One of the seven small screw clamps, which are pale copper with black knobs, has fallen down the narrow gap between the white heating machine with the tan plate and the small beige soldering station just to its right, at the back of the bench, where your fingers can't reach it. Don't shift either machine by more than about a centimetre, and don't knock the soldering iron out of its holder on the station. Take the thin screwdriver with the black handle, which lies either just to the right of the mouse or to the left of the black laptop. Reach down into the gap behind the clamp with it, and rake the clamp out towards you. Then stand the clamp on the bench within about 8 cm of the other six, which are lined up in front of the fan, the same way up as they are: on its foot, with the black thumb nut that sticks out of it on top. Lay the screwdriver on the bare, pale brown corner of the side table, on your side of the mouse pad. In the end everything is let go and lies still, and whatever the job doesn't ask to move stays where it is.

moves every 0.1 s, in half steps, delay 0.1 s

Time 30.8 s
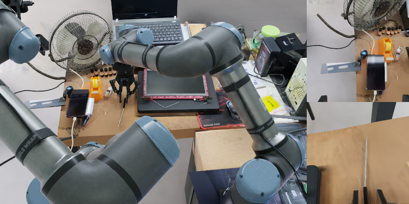C549 R469754470493574433401500511026 L404657437499588547600499506088

R503502510
R503502510500498498500
R503502510
R503504510
R503504510
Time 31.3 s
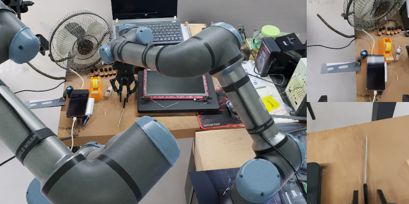C549 R469753471494574433401501510026 L404657437499588547600499506088

R504504508
R504502506
R502502504
R502502502
R502502502
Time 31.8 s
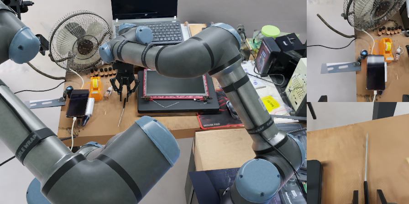C549 R470754472494574433400501510026 L404657437499588547600499506088

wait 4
R500502500
R500504500
R500506500
R498508500
R498508500
R500510500
R500510498
R500510498
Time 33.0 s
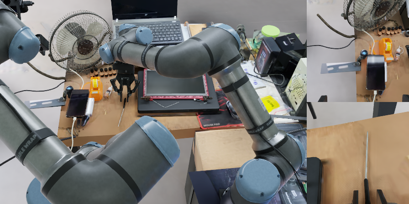C549 R470755472494574433400501510026 L404657437499588547600499506088

R500510498
R500510498
R498510498
R498508498
R498506498
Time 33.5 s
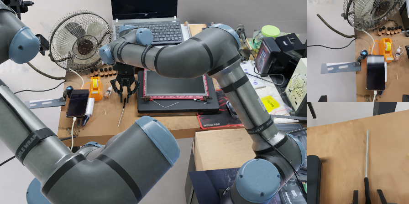C549 R470756472494574433400501510026 L404657437499588547600499506088

hold
hold
hold
R500500498500500500475
R500500500500500500475
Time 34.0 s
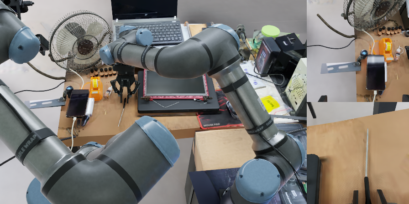C549 R470757472494574433400501510026 L404657437499588547600499506088

R500498500500500500475
hold
R500498500500500500490
R500498500500500500494
R500498500500500500494
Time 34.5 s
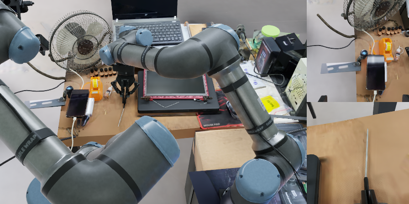C549 R470757472494574433400501510007 L404657437499588547600499506088

R500498500500500500494
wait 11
R500460496
R501420490
R513378483
R525346475
R525374479
R521410483
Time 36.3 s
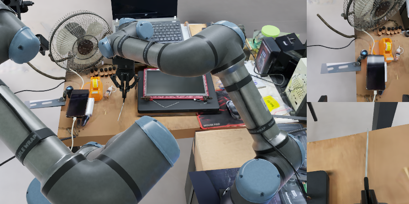C549 R471744470494574433400501510007 L404657437499588547600499506088

R515450489
R510476495
R506490498
R506498498
R504500500
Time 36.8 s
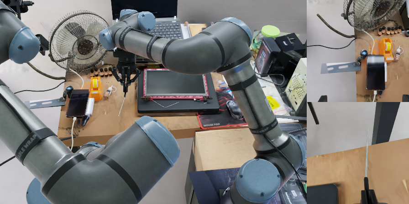C549 R472735469494574433400501510006 L404657437499588547600499506088

hold
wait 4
R510500509502500502494
R536494536512500505494
R582486574528500509494
R638470619547500512494
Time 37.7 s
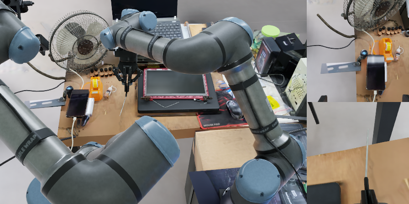C549 R475735470494574434400500510006 L404657437499588547600499506088

R698452658565502513494
R669458633558502509494
R712442653570504506494
R662454612552504503494
R716432631566508499494
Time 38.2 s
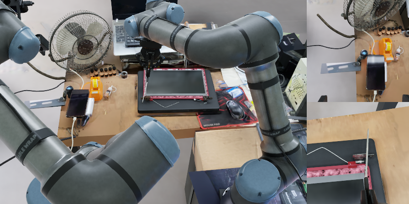C549 R499730490489590457401492509006 L404657437499588547600499506088

R669446599550508499494
R730420616566512493494
R682436585552510495494
R743410597567514489494
R691426570551512491494
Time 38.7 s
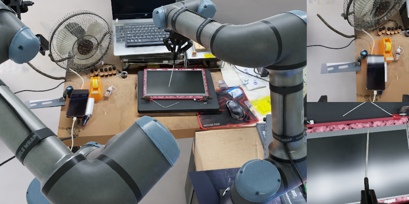C549 R529720507489598487401490511007 L404657437499588547600499506088

R747400571563518483494
R690420550549514486494
R738398542559520481494
R765382528563524475494
R717402517551520481494
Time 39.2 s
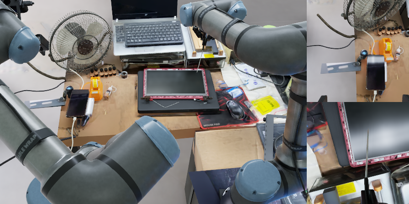C549 R562708517496599517402493516007 L404657437499588547600499506088

R722396501549524478494
R699404490543522478494
R663420486535518482494
R615442488525514487494
R569464490516508493494
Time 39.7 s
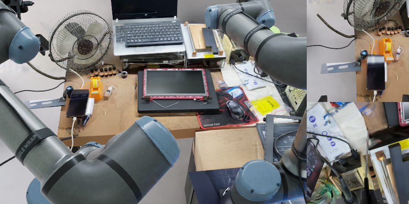C549 R594693518510591540403499526007 L404657437499588547600499506088

R536480494508504496494
R518490497
R508494498
R504496500
hold
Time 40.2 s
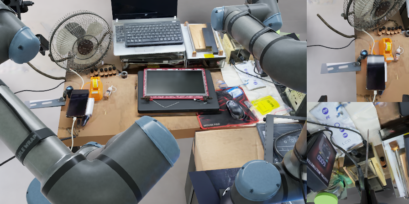C549 R600690517513589544404500529006 L404657437499588547600499506088

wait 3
R499500514500506498494
R499502550500516494494
R499506604503534488494
R494514660505552480494
R483520705511566473494
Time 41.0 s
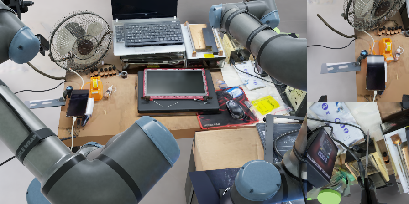C549 R601689522518588544406502535006 L404657437499588547600499506088

R472528735520576467494
R456536742528576463494
R444540727534572464494
R440540693536560468494
R446534645531544474494
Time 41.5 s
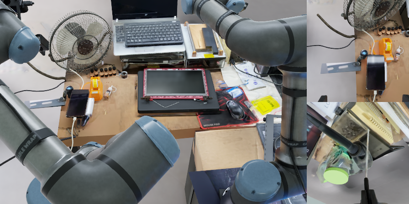C549 R597693556548578540427510567006 L404657437499588547600499506088

R461526594521528483494
R475518555512516491494
R485512527506508494494
R491508514
R494506506
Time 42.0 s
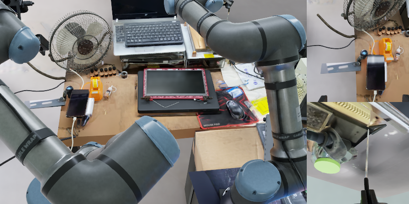C549 R592696570560569540439508579006 L404657437499588547600499506088

R496504504
R496504502
R498504500
hold
hold
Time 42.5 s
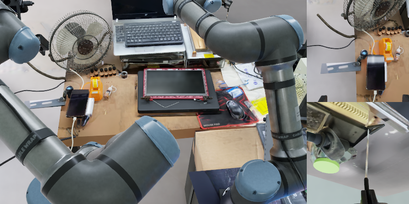C549 R591697571561568540439508579006 L404657437499588547600499506088

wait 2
R500512498
R502522498
R502532496
R502540496
R502546494
R502550494
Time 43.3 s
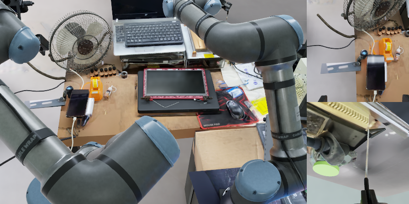C549 R591700570561568540439508579006 L404657437499588547600499506088

R504550494
R504546496
R502546496
R502546498
R502548498
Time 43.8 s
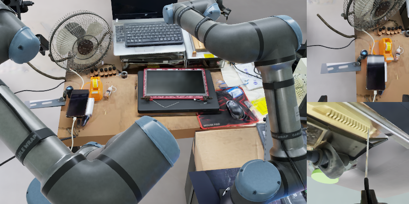C549 R592707569561568540439508579006 L404657437499588547600499506088

R502550500
R502550500
R502552500
R502552500
R502552500
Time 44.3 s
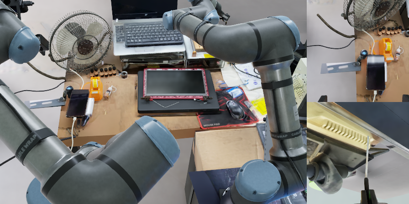C549 R592714569561568540439508579006 L404657437499588547600499506088

R502542500
R502542500
R502542500
R502536500
R501526488
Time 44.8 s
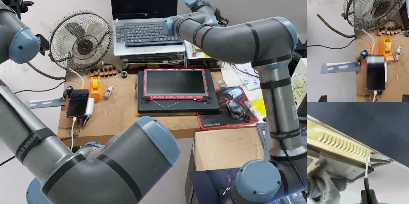C549 R592721569561568540439508579006 L404657437499588547600499506088

R501518476
R502510466
R500502458
R500494456
R502494452
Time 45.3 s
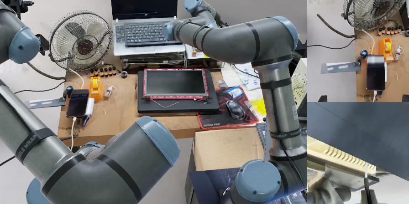C549 R592725566561568540439509579006 L404657437499588547600499506088

R502494452
R502494462
R500494462
R500494460
R498494458
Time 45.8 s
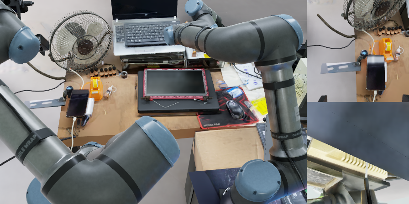C549 R592725559561568540439509579006 L404657437499588547600499506088

R498494454
R498494452
R498494452
R498494452
R498494452
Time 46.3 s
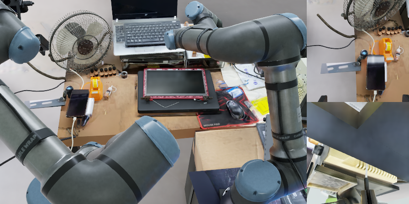C549 R592725552561568540439509579006 L404657437499588547600499506088

R498494460
R498494460
R498494458
R498494456
R498494454
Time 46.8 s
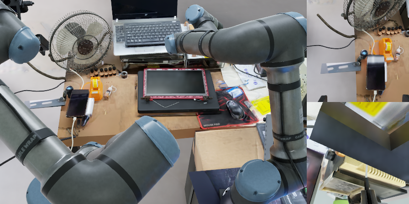C549 R592724545561568540439509579006 L404657437499588547600499506088

R498494464
R500494462
R500496462
R500496458
R500496454
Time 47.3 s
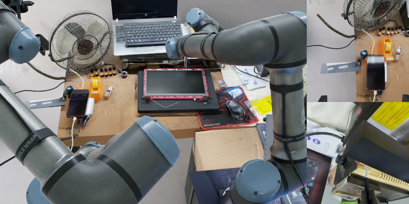C549 R591724539561568540439509579006 L404657437499588547600499506088

R500494452
R500494452
R500494452
R500496452
R500496452
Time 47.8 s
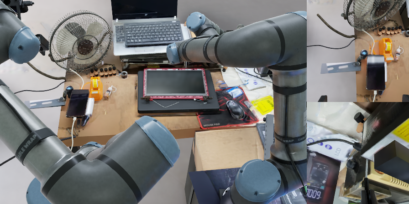C549 R592724532561568540439509579006 L404657437499588547600499506088

R498496452
R496496452
R494494452
R494494452
R494494452
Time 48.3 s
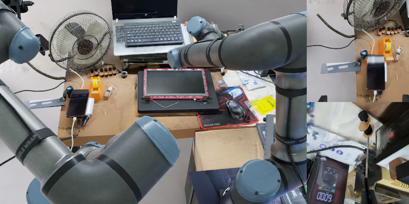C549 R591724524561568540439509579006 L404657437499588547600499506088

R496496462
R497490478
R500484492
R500442498
R500400502
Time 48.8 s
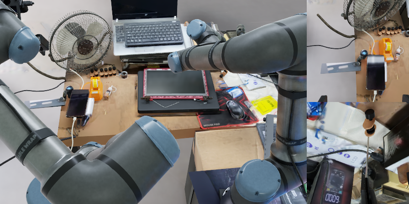C549 R591723519561568540439509579006 L404657437499588547600499506088

R499396490499508514494
R495406476497514528494
R494426462494520542494
R494442452493524550494
R493450446493526554494
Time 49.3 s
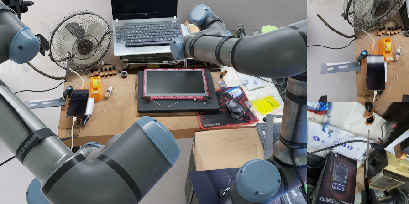C549 R590711516555576535443503582006 L404657437499588547600499506088

R491454443493528556494
R491456443491528556494
R491458443491528556494
R491458443491528556494
R491456445491528558494
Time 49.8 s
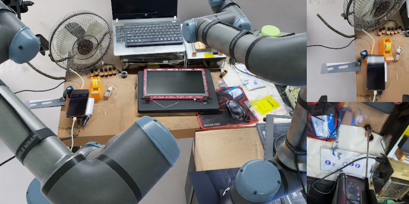C549 R589705509537589526454493589006 L404657437499588547600499506088

R491456445491530558494
R489456445491530558494
R489456445491530558494
R489456445493528556494
R489454445493528556494
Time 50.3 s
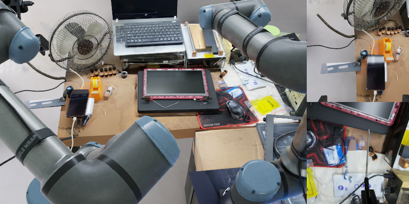C549 R587700500512598517471487595006 L404657437499588547600499506088

R489454445493528556494
R492464458494522544494
R495472472496516530494
R499482484497508518494
R500488494500504508494
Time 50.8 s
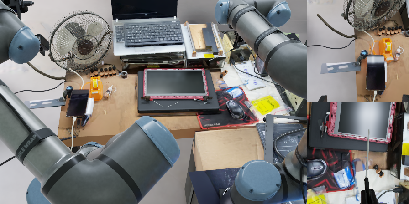C549 R586695493489598513488485598006 L404657437499588547600499506088

R500492498
R502492500
R502494500
R502496500
hold
